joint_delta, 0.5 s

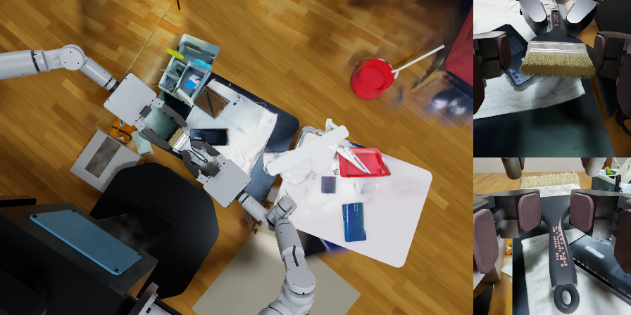R joints 133 -71 -25 41 -149 -58 24, 383 42 89, 17 97 -17, 98 -18 -4, 25. L joints -108 -54 143 -90 -95 51 83, 396 112 121, -6 -82 -57, -99 11 -4, 99. Camera 346 -206 1420, 8 5 -100, 54 -84 0

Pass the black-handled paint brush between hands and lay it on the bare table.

R496502506507505505486499 L541478503488550461478502
